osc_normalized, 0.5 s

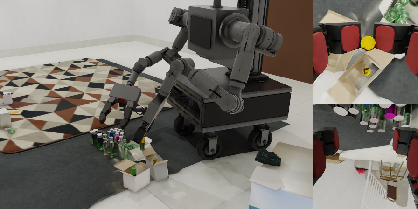R 546 -186 144, 55 66 -50, -81 57 -13, 106. L 489 156 177, 31 -33 -89, -65 -76 5, 2. Camera 941 1679 947, -32 -88 -34, -94 34 0

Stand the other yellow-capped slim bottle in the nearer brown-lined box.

[0.000, 0.000, 0.000, 0.000, 0.000, 0.000, -1.00, -0.110, 0.108, -0.011, 0.003, 0.005, -0.082, 1.00]
